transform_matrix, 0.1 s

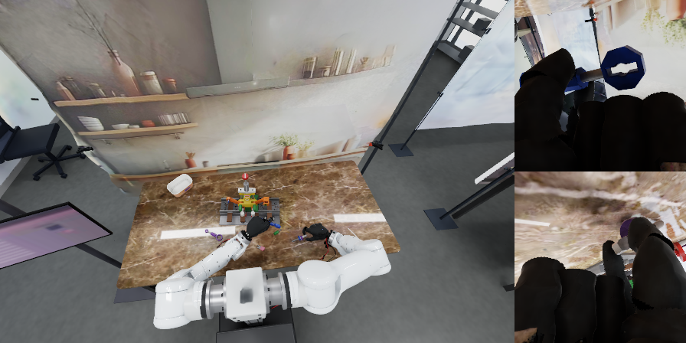R 333 -340 28, -17 84 -52, -98 -19 1, 20, tips 12 -129 205, 17 -157 189, -24 -127 100, -12 -128 91, 9 -120 81. L 385 -133 153, 22 -86 -46, 62 -24 75, 14, tips -17 131 200, -10 147 189, -28 125 101, -16 123 93, 2 118 87. Camera -116 -40 1262, 62 -4 -79, -9 -100 -2
right matrix: 0.090 -0.981 -0.171 0.333 -0.509 -0.193 0.839 -0.340 -0.856 0.012 -0.517 0.028; gripper: 0.020; thumb: 0.012 -0.129 0.205; index: 0.017 -0.157 0.189; middle: -0.024 -0.127 0.100; ring: -0.012 -0.128 0.091; little: 0.009 -0.120 0.081
left matrix: 0.752 0.619 0.224 0.385 0.453 -0.239 -0.859 -0.133 -0.478 0.748 -0.460 0.153; gripper: 0.014; thumb: -0.017 0.131 0.200; index: -0.010 0.147 0.189; middle: -0.028 0.125 0.101; ring: -0.016 0.123 0.093; little: 0.002 0.118 0.087

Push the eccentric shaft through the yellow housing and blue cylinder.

right matrix: 0.090 -0.982 -0.169 0.333 -0.510 -0.191 0.839 -0.340 -0.855 0.011 -0.518 0.028; gripper: 0.000; thumb: 0.016 -0.134 0.202; index: 0.020 -0.151 0.184
left gripper: 0.000; thumb: -0.017 0.132 0.200
